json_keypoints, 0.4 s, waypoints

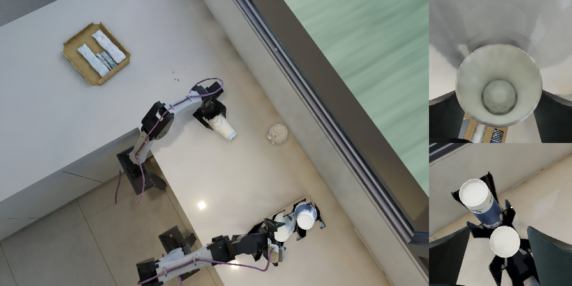R 396 -342 320, 88 -45 -17, -48 -85 -24, 86. L 457 231 28, 13 -25 -96, 97 24 7, 87. Camera 220 -142 1438, 12 20 -97, 86 -50 0
{"right": {"points": [290.3, -288.3, 340.0, 420.9, -297.0, 332.5, 370.6, -386.8, 307.5]}, "left": {"points": [442.2, 260.8, 143.3, 509.2, 244.4, 31.5, 405.6, 218.4, 24.5]}}

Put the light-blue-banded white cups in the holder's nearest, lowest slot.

{"right": {"points": [290.2, -288.3, 339.7, 421.1, -296.6, 332.6, 370.4, -387.2, 307.3]}, "left": {"points": [445.0, 254.5, 139.0, 492.3, 232.8, 25.8, 427.0, 216.9, 21.6]}}
